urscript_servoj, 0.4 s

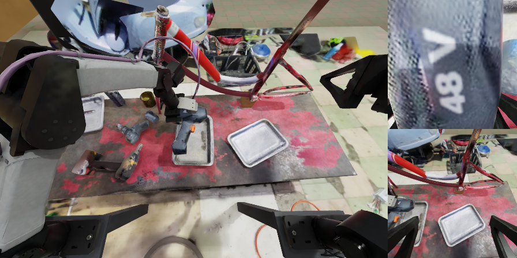R joints 22 52 58 -45 18 13, 276 -292 488, 81 0 -59, 0 -100 1, 90. L joints -31 147 111 -46 11 62, 421 53 154, 3 -25 -97, -100 7 -5, 85. Camera 103 -2 641, 44 -1 -90, -2 -100 1
servoj([0.3885, 0.9035, 1.0147, -0.7800, 0.3140, 0.2276]) # right
rq_move(0) # right
servoj([-0.5495, 2.5623, 1.9459, -0.7969, 0.1957, 1.0827]) # left
rq_move(12) # left

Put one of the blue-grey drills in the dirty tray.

servoj([-0.5911, 2.6908, 2.1515, -0.7718, 0.2958, 1.0939]) # left
rq_move(128) # left
